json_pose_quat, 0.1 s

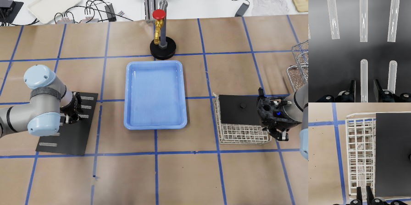R 366 -380 145, 0 0 -100, 100 -6 0, 10. L 479 319 26, 0 0 -100, 99 -10 0, 31. Camera 176 -17 806, 41 2 -91, -2 -100 -3
{"right": {"position": [0.366, -0.380, 0.145], "rotation": [0.001, -0.728, -0.686, -0.002], "gripper": 0.010}, "left": {"position": [0.479, 0.319, 0.026], "rotation": [0.001, 0.742, 0.670, 0.001], "gripper": 0.031}}

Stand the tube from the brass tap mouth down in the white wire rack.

{"right": {"position": [0.366, -0.379, 0.137], "rotation": [0.001, -0.727, -0.686, -0.001], "gripper": 0.000}, "left": {"position": [0.479, 0.319, 0.018], "gripper": 0.030}}
